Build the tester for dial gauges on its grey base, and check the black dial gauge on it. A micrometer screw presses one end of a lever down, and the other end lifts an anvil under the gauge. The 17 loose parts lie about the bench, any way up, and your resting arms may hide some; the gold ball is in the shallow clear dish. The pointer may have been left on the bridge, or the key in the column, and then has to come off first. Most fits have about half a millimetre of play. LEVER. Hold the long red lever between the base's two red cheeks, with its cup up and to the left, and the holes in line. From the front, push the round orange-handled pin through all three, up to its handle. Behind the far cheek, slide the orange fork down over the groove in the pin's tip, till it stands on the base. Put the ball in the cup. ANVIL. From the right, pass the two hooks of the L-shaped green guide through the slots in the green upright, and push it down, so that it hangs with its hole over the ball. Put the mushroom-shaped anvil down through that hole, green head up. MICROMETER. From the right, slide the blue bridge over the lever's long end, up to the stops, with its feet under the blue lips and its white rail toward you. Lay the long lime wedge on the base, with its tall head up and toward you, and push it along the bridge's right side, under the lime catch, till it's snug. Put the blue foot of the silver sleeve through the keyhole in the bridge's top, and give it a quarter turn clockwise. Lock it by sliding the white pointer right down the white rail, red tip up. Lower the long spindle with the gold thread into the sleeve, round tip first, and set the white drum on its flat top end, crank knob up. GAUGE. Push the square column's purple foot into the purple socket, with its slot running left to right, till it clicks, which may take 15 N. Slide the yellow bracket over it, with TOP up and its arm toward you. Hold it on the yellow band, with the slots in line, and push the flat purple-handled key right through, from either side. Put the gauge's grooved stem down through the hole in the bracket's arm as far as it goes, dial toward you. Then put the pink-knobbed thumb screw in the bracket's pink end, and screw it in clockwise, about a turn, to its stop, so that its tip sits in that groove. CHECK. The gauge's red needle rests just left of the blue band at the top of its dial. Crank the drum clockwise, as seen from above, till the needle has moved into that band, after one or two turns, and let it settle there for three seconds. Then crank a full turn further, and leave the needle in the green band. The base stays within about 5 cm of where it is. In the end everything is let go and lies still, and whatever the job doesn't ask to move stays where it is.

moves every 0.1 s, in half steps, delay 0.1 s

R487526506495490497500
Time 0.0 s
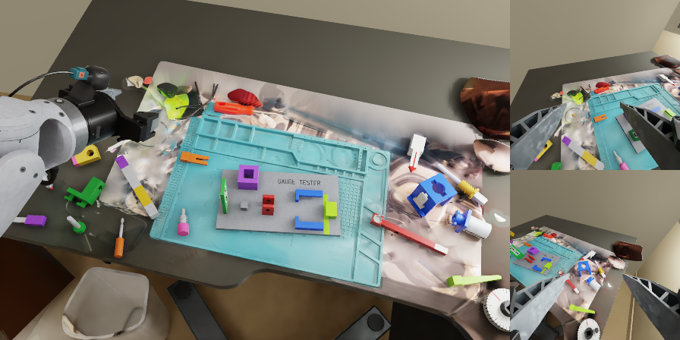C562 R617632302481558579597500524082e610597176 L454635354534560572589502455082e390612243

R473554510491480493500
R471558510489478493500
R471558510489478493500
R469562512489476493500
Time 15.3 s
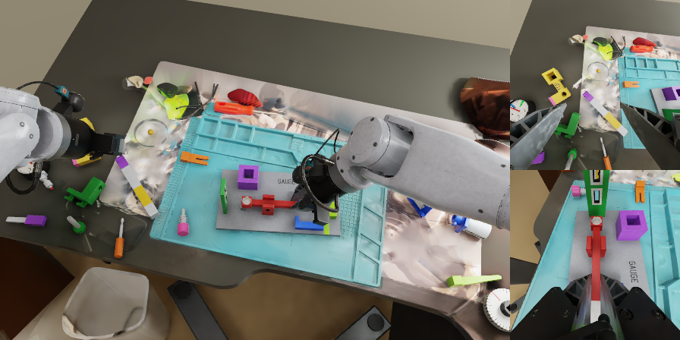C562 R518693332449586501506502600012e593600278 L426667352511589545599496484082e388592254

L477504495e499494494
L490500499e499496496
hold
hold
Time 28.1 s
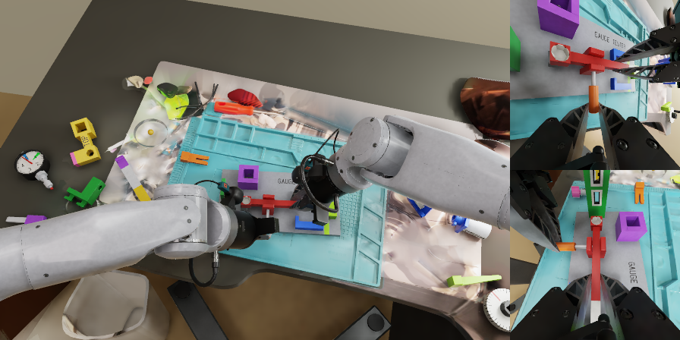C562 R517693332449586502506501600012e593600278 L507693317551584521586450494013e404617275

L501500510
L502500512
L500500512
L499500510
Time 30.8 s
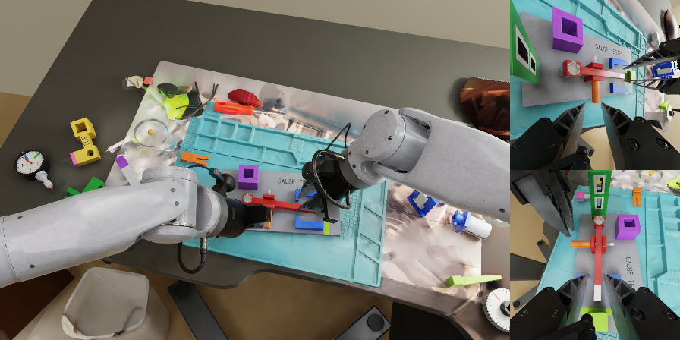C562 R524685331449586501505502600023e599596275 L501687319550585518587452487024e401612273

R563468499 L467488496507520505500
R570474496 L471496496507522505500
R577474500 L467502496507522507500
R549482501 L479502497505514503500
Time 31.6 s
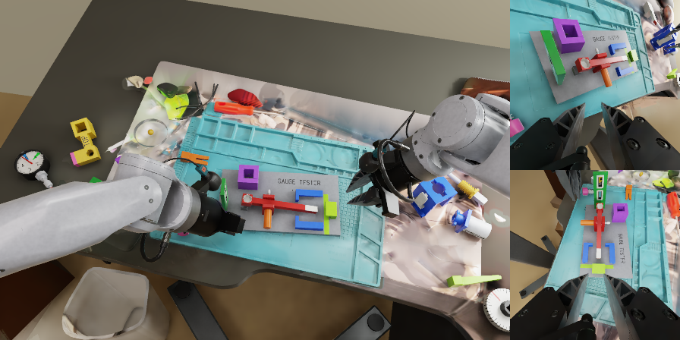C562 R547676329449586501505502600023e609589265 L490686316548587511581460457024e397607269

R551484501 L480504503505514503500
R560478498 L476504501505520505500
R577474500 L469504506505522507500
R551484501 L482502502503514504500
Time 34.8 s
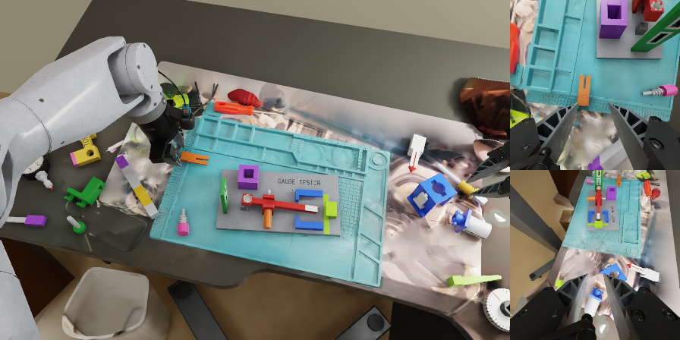C562 R593660325450586502506502600023e617582251 L459690362521598497493499400046e420597297

L494502515503508504500
L493504511501508504500
L493504509500506502500
L495504509500504502500
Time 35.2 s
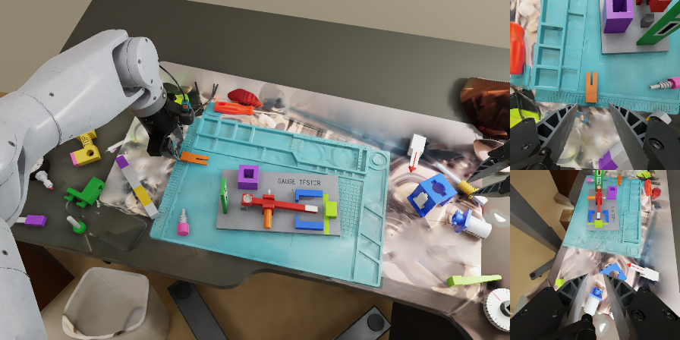C562 R593660325450586502506502600023e617581251 L458690365520598498488500401046e423597299

L493502507500504502500
L495502509500506502500
L495504507
Re497490505 L498504502
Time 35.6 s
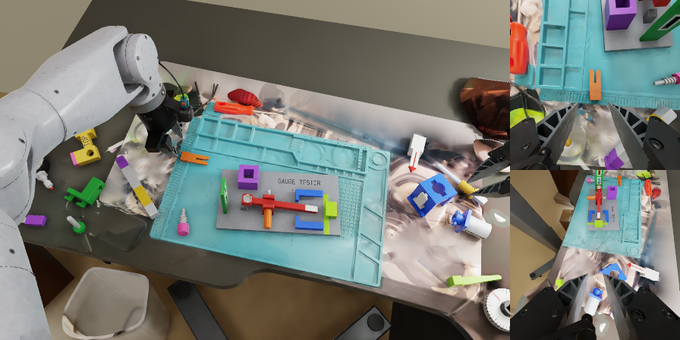C562 R593660325450586502506502600023e617581252 L458690367520598498486501401046e425597299

Re497490505 L498502498
L497502496
L497502496
hold
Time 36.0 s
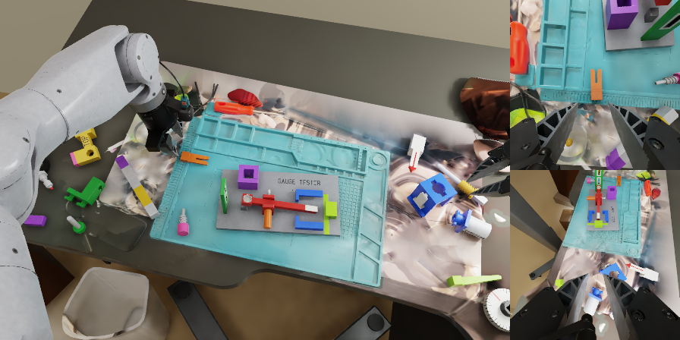C562 R592660326450586502506501600023e617580252 L458690367519598498485500401046e426598300

hold
hold
hold
hold
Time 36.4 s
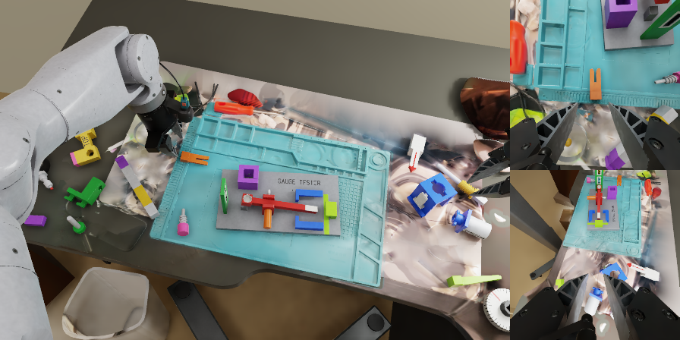C562 R593660325450586502506502600023e617580252 L457690367519598497485500401046e426598300

L503514495500500502495
L509526493498498502495
L511532490498496500500
L507522495
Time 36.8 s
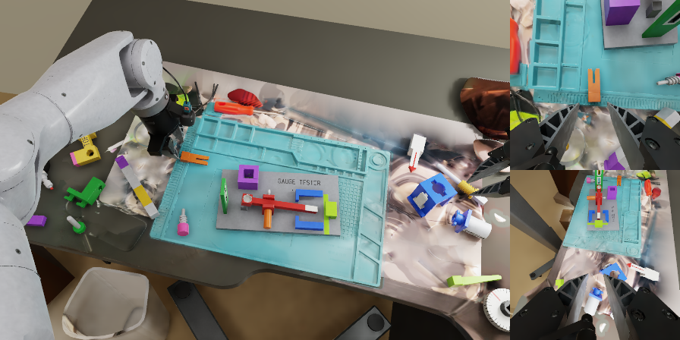C562 R593660325450586502506502600023e617580252 L459694366518598497486500401042e426599300

L504518497
L506516499
L506516499
L506514499
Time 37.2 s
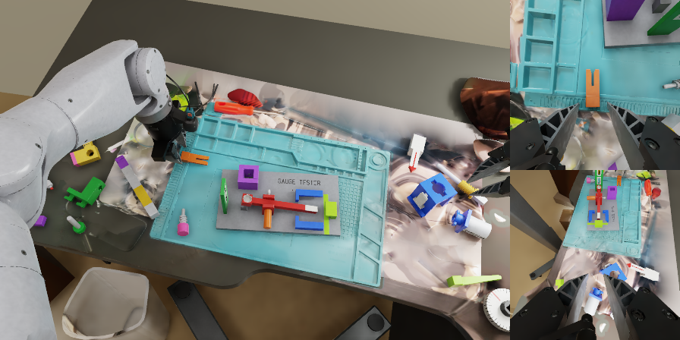C562 R593660325450586502506502600023e617580252 L459697365518598497487499401042e427601300

L504514499
L506516499
L504514501
L504508501500500500460
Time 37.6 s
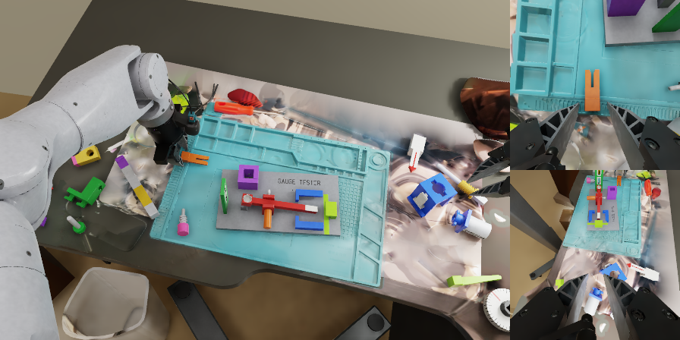C562 R593660325450586502506502600023e617580252 L459699365518598497487499401042e428602300

L502504500500500500460
L501504496498500500472
L501504496498500500479
L501504496498500500479
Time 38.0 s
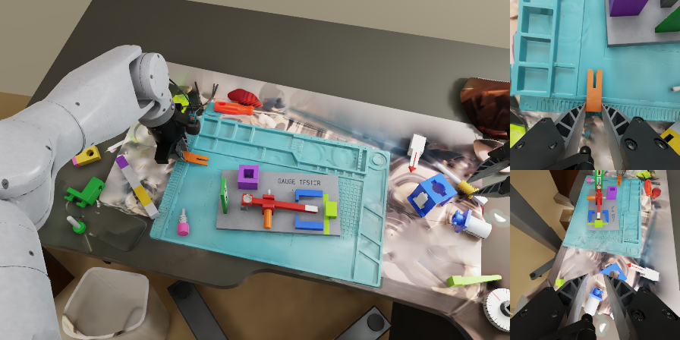C562 R593660325450586502506502600023e617580252 L460699366518598497487500401022e429602300

L501504496498500500479
L501504496
L501504496
L501504496
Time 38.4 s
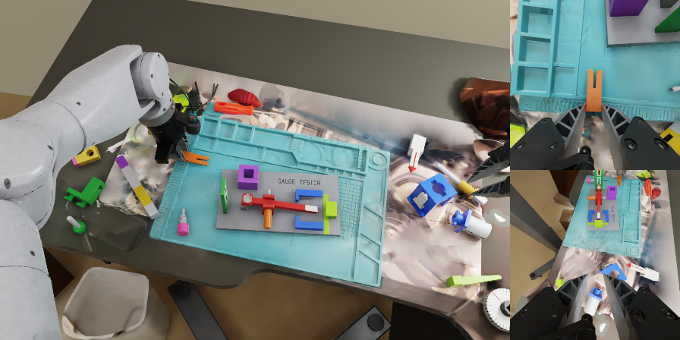C562 R593660325450586502506502600023e617580252 L460699366518598497487499401022e428601300

L501504496
L501504496
L501504496
L501504496
L501504496
L499476496502500500490
L497446496502502500490
L488414504516512502490
L482402504527520502490
L479400497529524502490
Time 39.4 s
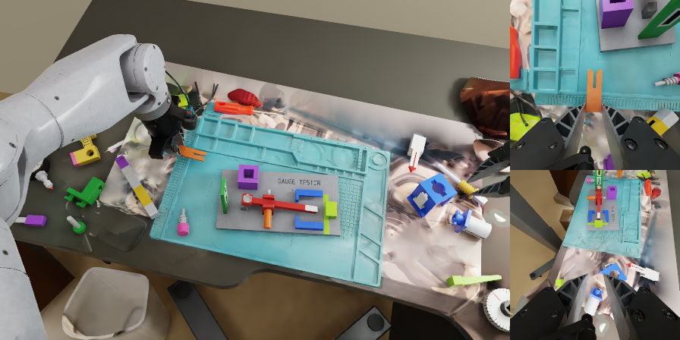C562 R593660325450586502506502600023e617580252 L458686364517599504479507403022e419594296

L480404499531524504490
L479404497531524504490
L479404497531524504490
L487416496531524504490
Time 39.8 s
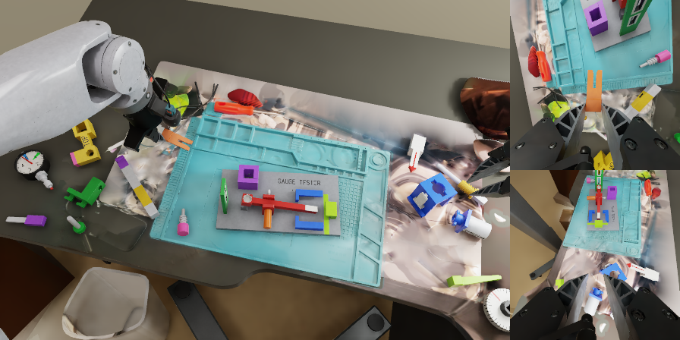C562 R593660325450586502506502600023e617580252 L453668363515596522461526412022e406586286

L497428494531524506490
L514452488531522508490
L528468486530522510490
L534480481528522512490
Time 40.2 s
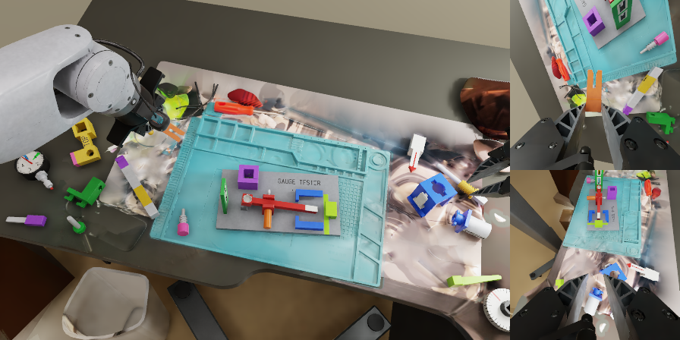C562 R593660325450586502506502600023e617580252 L455658361514591539445540427022e399584277

L534478485530522512490
L534480483528522512490
L534480483528522512490
L536480481528522514490
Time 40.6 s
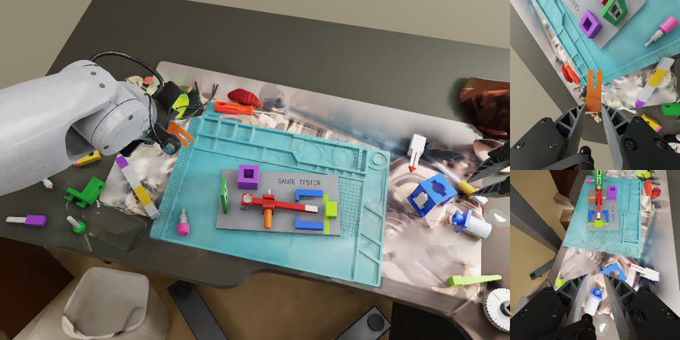C562 R593660325450586502506502600023e617580252 L461655359513582556431548446022e396584273

L534480481528520514490
L536480481528518516490
L534480481527518519490
L537484479525518521490
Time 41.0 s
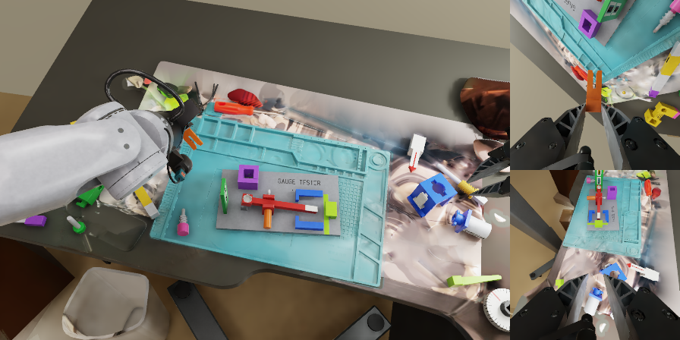C562 R593660325450586502506502600023e617580252 L467651355511571570419547466022e396584273

L536482481527518521490
L539486478527518521490
L541492476527516521490
L553512475523514519490
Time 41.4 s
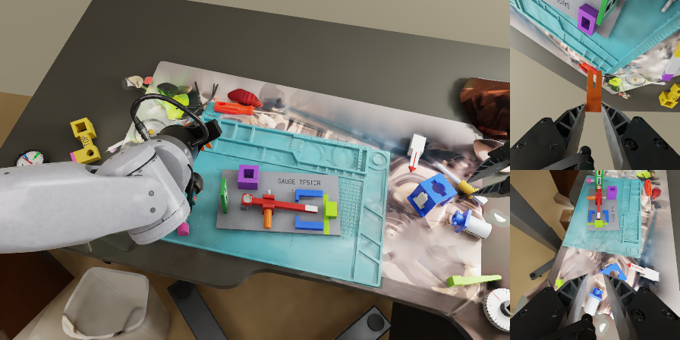C562 R593660325450586502506502600023e617580252 L474647352510556582409539484022e400584278

L563532473521512519490
L554534478514510516490
L554538478512510516490
L556536482517508518490
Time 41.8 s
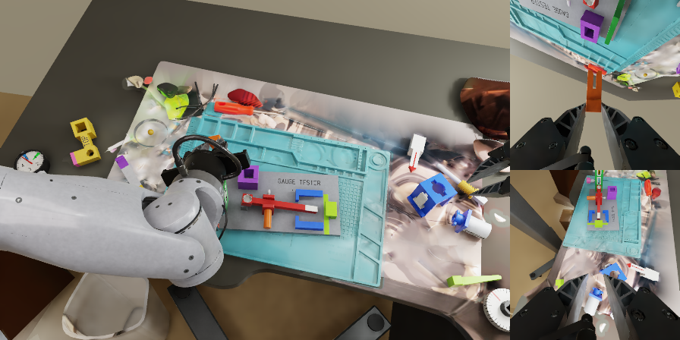C562 R593660325450586502506502600023e617580252 L484652348508545589404529494022e413586291

L564542479517508518490
L564542479516508516490e585560547
L564542479517510518490e486710454
L556542478514506514490
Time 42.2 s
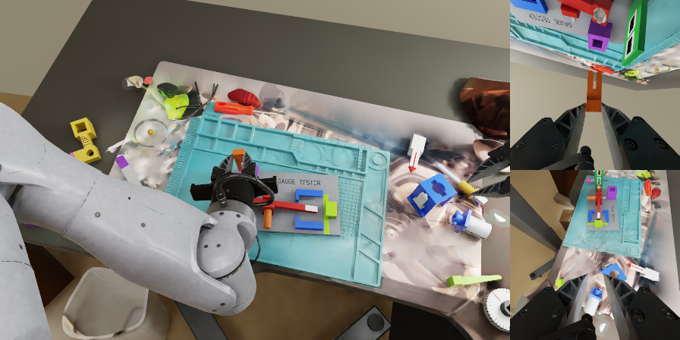C562 R593660325450586502506502600023e617580252 L499658344512534593402517506022e426599298

L513538488507494509490e463688408
L501544492505492509490e493624432
L509542491505496507490
L521528493505502505490
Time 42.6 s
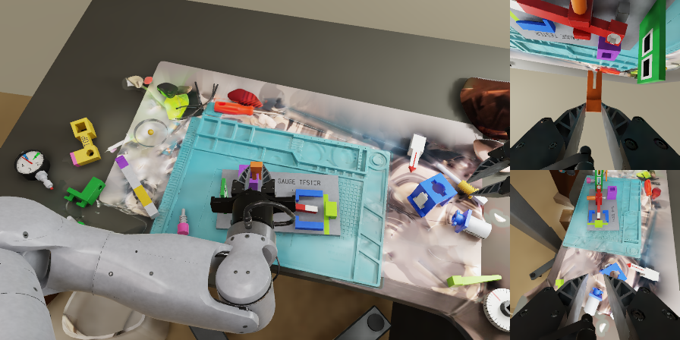C562 R593660325450586502506502600023e617580252 L502665342508529595401509506022e423625287

L518520496505502503490
L514514498505502503490e509534479
L512514496503500504490e506538471
L508514499502498502490
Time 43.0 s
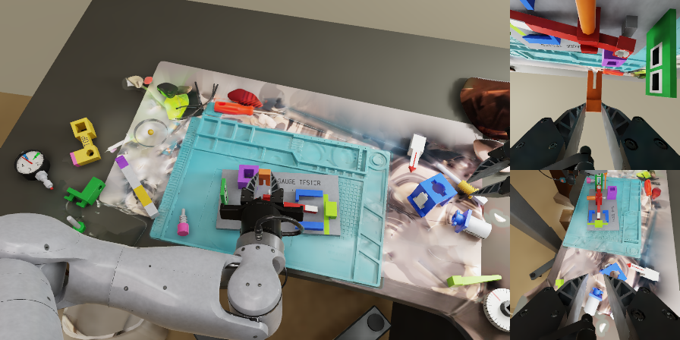C562 R593660325450586502506502600023e617580252 L505669340508527596400506507022e426631285

L510510501
L508508501504500501490
L510508499505502503490e502530469
L506508499e497534462
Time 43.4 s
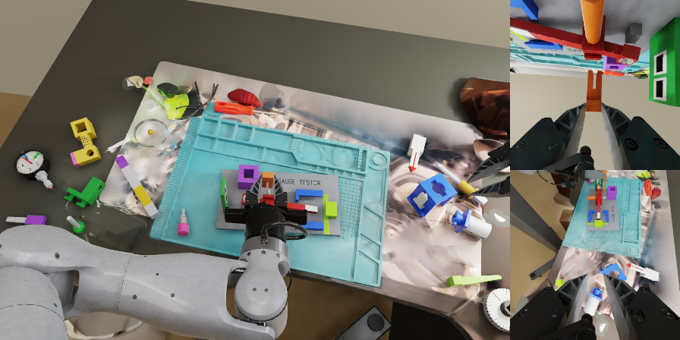C562 R593660325450586502506502600023e617580252 L507670340509524597400504509022e427635282

L498506500
L498498502
L501496504
L501496504
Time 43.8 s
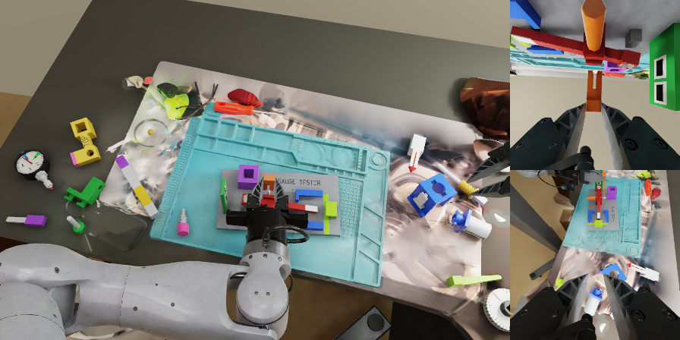C562 R593660325450586502506502600023e617580252 L507671340509525597400504508022e427638278

L501496504
L501498504
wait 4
L502502500488500500490
L502508500478500499490
L502504502488500498490
